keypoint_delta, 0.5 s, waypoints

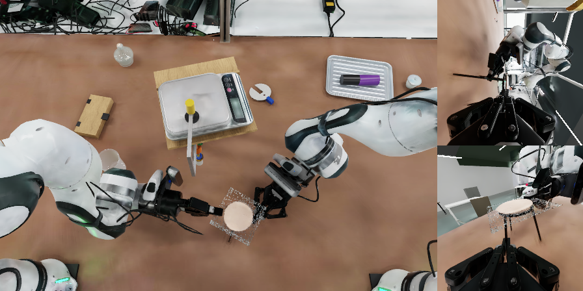R 103 966 192, -67 37 -65, -64 16 75, 6. L -9 887 198, 98 0 -18, 0 -100 1, 2. Camera 1023, -1 91 42, 100 1 0

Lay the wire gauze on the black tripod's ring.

R500499500497500503504498494 L500500500501471499500529499
